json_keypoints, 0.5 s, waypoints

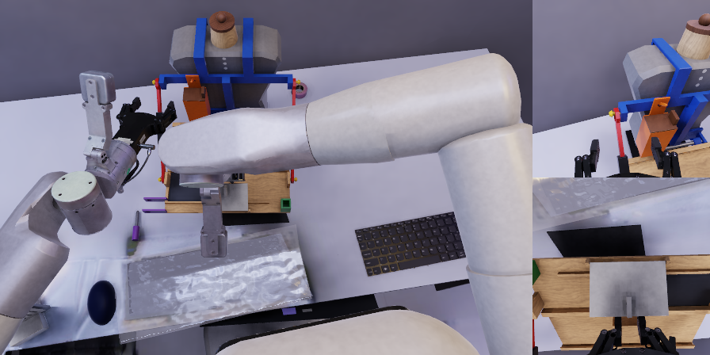R 428 47 154, 26 -7 -96, 22 97 -1, 19. L 571 156 240, 85 -38 -36, -39 -92 7, 64. Camera 124 29 848, 38 -9 -92, -22 -98 0
{"right": {"points": [396.5, 55.4, 269.4, 423.7, 28.0, 154.1, 432.4, 65.9, 153.7]}, "left": {"points": [469.0, 201.8, 283.0, 554.8, 117.1, 242.4, 587.3, 194.7, 236.8]}}

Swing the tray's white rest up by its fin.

{"right": {"points": [357.0, 64.1, 284.1, 383.7, 35.9, 168.7, 392.6, 75.3, 168.2]}, "left": {"points": [468.5, 202.0, 282.8, 554.0, 116.8, 242.3, 586.9, 195.1, 236.6]}}
